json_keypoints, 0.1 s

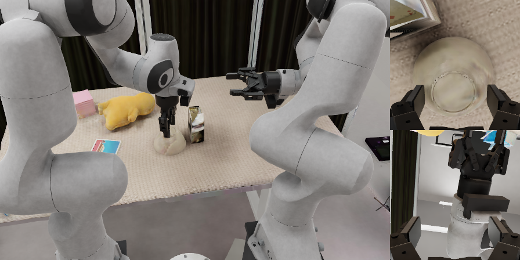R 461 -213 205, 6 100 4, -99 6 -14, 68. L 424 2 77, -3 -1 -100, -94 35 2, 62. Camera -478 72 870, 74 -13 -66, -17 -99 0
{"right": {"points": [453.9, -333.2, 200.4, 504.1, -216.2, 211.5, 417.4, -210.8, 199.3]}, "left": {"points": [427.6, 3.1, 197.3, 386.0, 16.1, 78.2, 462.8, -12.7, 76.4]}}

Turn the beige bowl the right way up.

{"right": {"points": [453.9, -333.2, 200.1, 504.0, -216.2, 211.2, 417.5, -210.7, 199.1]}, "left": {"points": [426.4, 1.8, 193.2, 388.1, 16.1, 73.2, 464.9, -12.0, 73.2]}}
